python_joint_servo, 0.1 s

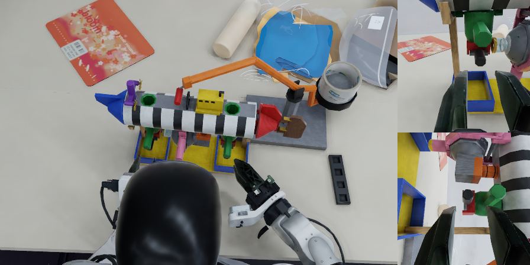R joints 2 -43 11 -20 -53 -18 -9, 273 -97 112, 78 63 0, 0 -1 100, 27. L joints 1 32 -31 -37 -16 8 36, 281 88 111, 99 -10 -1, -10 -99 -1, 25. Camera -101 -28 893, 50 1 -87, 3 -100 0
right.servo_j([0.038, -0.759, 0.184, -0.346, -0.919, -0.317, -0.165])
right.gripper.move(0.027)
left.servo_j([0.009, 0.558, -0.540, -0.640, -0.285, 0.132, 0.634])
left.gripper.move(0.025)

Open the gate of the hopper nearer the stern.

right.servo_j([-0.017, -0.729, 0.209, -0.329, -0.927, -0.301, -0.130])
right.gripper.move(0.026)
left.servo_j([-0.045, 0.536, -0.525, -0.599, -0.307, 0.139, 0.617])
left.gripper.move(0.026)
